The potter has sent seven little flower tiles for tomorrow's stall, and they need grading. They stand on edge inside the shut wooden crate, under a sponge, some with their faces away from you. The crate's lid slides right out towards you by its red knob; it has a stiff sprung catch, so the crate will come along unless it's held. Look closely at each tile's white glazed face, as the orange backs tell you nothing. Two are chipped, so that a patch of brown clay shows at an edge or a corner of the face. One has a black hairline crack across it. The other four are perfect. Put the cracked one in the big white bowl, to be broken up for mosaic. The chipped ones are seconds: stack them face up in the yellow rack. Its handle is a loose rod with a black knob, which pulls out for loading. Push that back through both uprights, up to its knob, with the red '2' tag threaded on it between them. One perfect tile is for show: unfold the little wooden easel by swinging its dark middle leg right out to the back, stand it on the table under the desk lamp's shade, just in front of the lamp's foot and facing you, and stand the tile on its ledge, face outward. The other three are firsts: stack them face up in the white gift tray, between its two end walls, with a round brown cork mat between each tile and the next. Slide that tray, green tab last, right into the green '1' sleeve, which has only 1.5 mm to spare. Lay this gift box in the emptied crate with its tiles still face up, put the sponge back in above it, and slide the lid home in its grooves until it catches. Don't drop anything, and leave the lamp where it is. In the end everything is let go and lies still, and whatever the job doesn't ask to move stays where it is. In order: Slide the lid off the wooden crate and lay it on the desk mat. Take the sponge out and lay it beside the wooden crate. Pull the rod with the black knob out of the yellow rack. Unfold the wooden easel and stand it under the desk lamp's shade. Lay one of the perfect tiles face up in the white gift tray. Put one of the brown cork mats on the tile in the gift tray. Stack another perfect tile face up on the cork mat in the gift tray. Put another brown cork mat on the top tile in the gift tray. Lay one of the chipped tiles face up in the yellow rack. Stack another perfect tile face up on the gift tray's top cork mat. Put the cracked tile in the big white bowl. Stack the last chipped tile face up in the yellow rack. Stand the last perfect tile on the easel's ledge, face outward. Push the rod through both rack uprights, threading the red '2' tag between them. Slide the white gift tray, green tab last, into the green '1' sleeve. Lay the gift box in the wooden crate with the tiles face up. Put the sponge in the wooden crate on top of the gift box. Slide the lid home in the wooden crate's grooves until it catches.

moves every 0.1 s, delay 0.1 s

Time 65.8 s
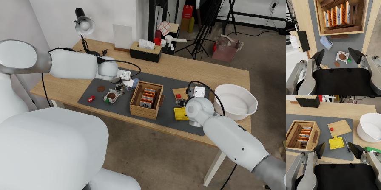C548 R558694412511574566599501483075e595623282 L478701446516587547465550421075e405585367

L525500489507530517500
L524501490507529517500e518502501
L525502490506529518500e512507506
L528505488505529516500
L528507487505530517500
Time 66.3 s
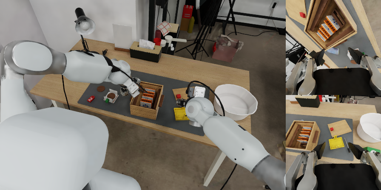C548 R558694412511574566599501483075e595623282 L490702442515586549417538459075e417584366

L524508488506530518500e518508504
L523507491506529518500e511512509
L526511487504528516500
L527511487505529517500
L520508491504523513500e510511507
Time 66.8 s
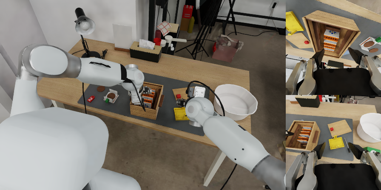C548 R558694412511574566599501483075e595623282 L501706437514585550401509513075e426587367

L513506494503516509500e497515513
L508504495501507503500
L506502495
L502500498
L501501498
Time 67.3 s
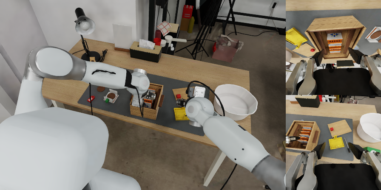C548 R558694412511574566599501483075e595623282 L504708436514585551403500526075e428590369

L501501498
L502501498
L502500499
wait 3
L501508501
L501517503
L500528505e494530522
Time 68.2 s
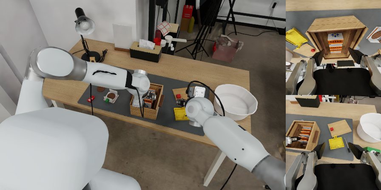C548 R558694412511574566599501483075e595623282 L505710436515585551404501526075e428593371

L499533506499500501500e490538527
L501533501
L502527500
L500518501e491525514
L498513500e485527515
